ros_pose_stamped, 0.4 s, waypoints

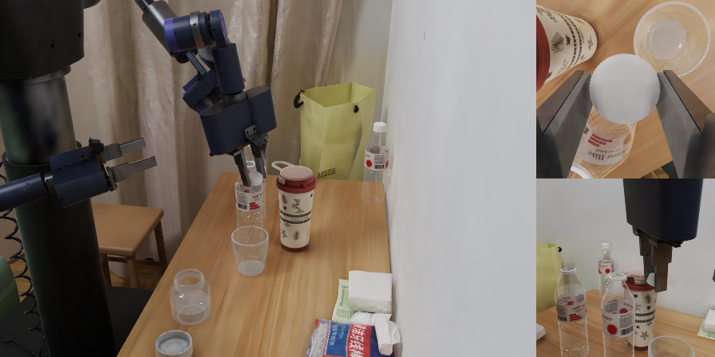R 194 -50 274, 83 54 17, 54 -84 -1, 90. L 397 22 205, 19 4 -98, -63 -76 -15, 32. Camera 581 -943 680, -14 89 -44, 99 16 0
right_pose: {position: {x: 0.1943, y: -0.0501, z: 0.2740}, orientation: {x: -0.619, y: -0.181, z: -0.732, w: 0.219}}
right_gripper: {position: 0.0900}
left_pose: {position: {x: 0.3972, y: 0.0222, z: 0.2049}, orientation: {x: -0.935, y: 0.342, z: -0.083, w: 0.052}}
left_gripper: {position: 0.0323}

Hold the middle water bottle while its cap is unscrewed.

right_pose: {position: {x: 0.1954, y: -0.0500, z: 0.2709}, orientation: {x: -0.621, y: -0.182, z: -0.731, w: 0.216}}
left_pose: {position: {x: 0.3934, y: 0.0013, z: 0.1731}, orientation: {x: -0.842, y: 0.537, z: -0.037, w: 0.040}}
left_gripper: {position: 0.0208}
